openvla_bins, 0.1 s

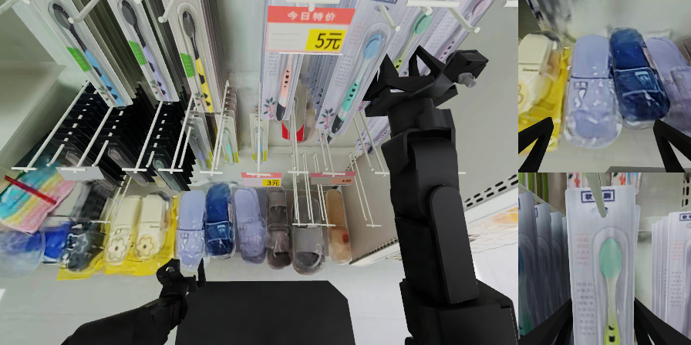R 214 -186 358, -8 -98 19, 100 -7 6, 55. L -246 306 786, -1 -47 88, 100 -1 1, 99. Base. Camera 1056, 0 -50 -86

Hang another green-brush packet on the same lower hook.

128 137 124 127 127 128 118 128 128 128 128 128 128 253 128 128 128
